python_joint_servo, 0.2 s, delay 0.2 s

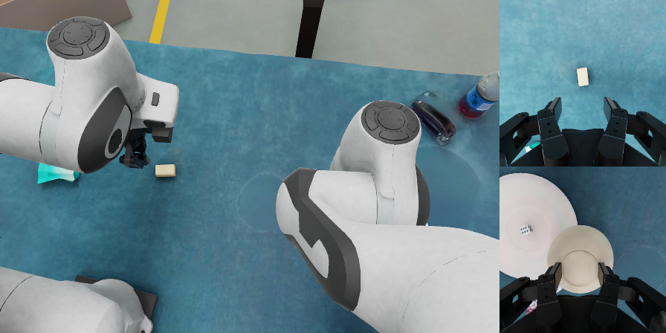R joints 0 -17 23 -166 12 145 128, 299 -142 114, -8 -3 -100, -30 95 0, 46. L joints 1 -28 -3 -169 -2 141 35, 319 239 162, 0 1 -100, -99 -16 0, 54. Camera 81 -21 891, 31 8 -95, 24 -97 0
right.servo_j([-0.004, -0.303, 0.402, -2.906, 0.218, 2.531, 2.242])
right.gripper.move(0.046)
left.servo_j([0.010, -0.487, -0.057, -2.946, -0.037, 2.460, 0.614])
left.gripper.move(0.054)

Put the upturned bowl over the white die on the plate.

right.servo_j([-0.110, -0.421, 0.280, -2.987, 0.175, 2.505, 2.064])
right.gripper.move(0.006)
left.servo_j([0.019, -0.217, -0.093, -2.972, -0.053, 2.753, 0.507])
